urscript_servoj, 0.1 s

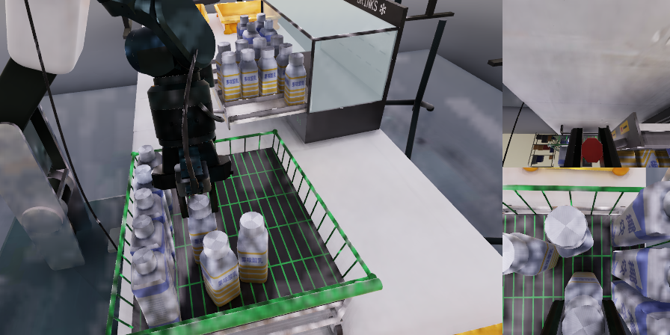R joints -30 -117 62 -116 -62 41 44, 184 -560 183, 0 -37 -93, -100 0 0, 36. L joints -1 56 -5 -124 77 67 -26, 204 201 130, 3 -57 -82, 100 6 0, 15. Camera 195 -957 575, 15 76 -63, 98 -21 -3
servoj([-0.5193, -2.0339, 1.0798, -2.0328, -1.0792, 0.7125, 0.7721]) # right
rq_move(66) # right
servoj([-0.0105, 0.9755, -0.0879, -2.1657, 1.3409, 1.1670, -0.4529]) # left
rq_move(176) # left

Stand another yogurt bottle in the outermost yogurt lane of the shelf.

servoj([-0.5378, -2.1014, 1.0604, -2.0810, -1.1386, 0.7177, 0.7270]) # right
rq_move(255) # right
rq_move(255) # left
